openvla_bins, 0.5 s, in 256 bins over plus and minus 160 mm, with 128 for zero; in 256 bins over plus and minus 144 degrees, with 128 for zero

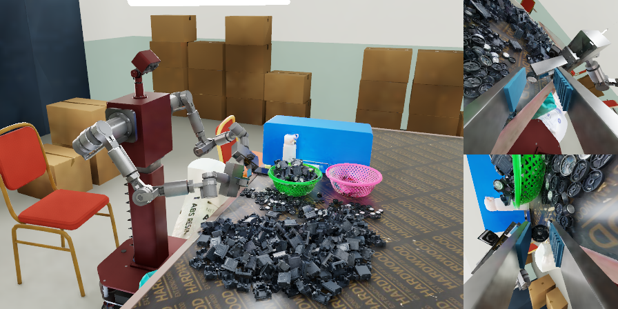R 63 127 1896, 52 15 84, -24 97 -2, 23. L 66 83 1932, 0 60 -80, -74 -54 -40, 36. Camera 863, 0 -94 -34

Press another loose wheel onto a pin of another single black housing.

130 119 117 151 130 153 0 126 133 124 128 128 129 125
